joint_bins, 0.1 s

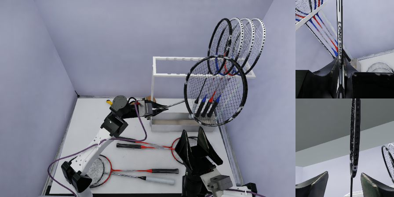R joints 82 63 67 82 29 -60, 129 -151 642, 46 -2 89, 32 -93 -18, 56. L joints -39 100 113 1 49 18, 316 -86 511, 6 -98 19, -87 -14 -47, 7. Camera -124 -2 1129, 62 0 -78, 2 -100 2

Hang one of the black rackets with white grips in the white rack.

128 128 128 128 128 128 148 128 128 128 129 128 128 0
